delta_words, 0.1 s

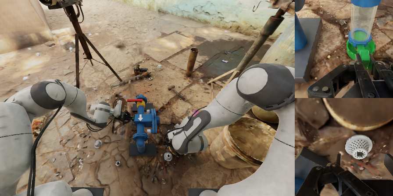R 162 860 217, -25 94 -25, 70 0 -71, 76. L -127 858 484, 85 52 4, 4 1 -100, 15. Camera 919, 0 76 64, 100 1 0

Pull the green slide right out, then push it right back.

R left 9 down 36 near 3 tipaway 1 open 1 L right 3 down 1 away 1 close 11
